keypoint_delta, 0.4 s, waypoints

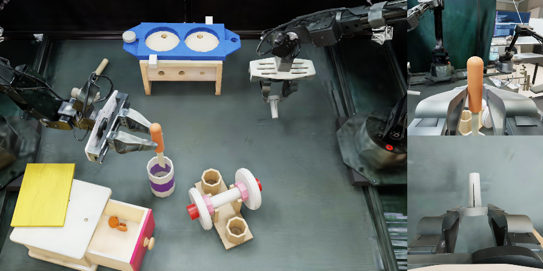R 190 781 630, -5 100 1, -100 -5 -7, 31. L -83 648 418, 96 -1 -27, -27 0 -96, 20. Camera 857, 2 84 55, 100 -2 0

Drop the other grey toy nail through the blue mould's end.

R505453484469495547498493542 L499515505502502509495502481
